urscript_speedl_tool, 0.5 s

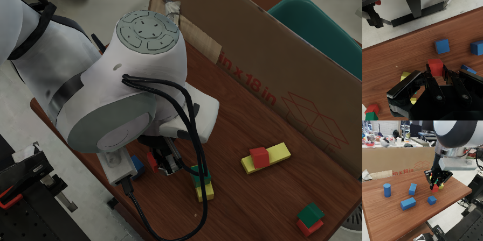R -39 730 321, -1 100 -1, -45 0 89, 29. Camera 792, 0 88 48, 100 0 0

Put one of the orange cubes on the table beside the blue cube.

speedl(in_tool([0.017, -0.024, 0.054, 0.00, -0.01, -0.18]), a=5)
rq_move(254)
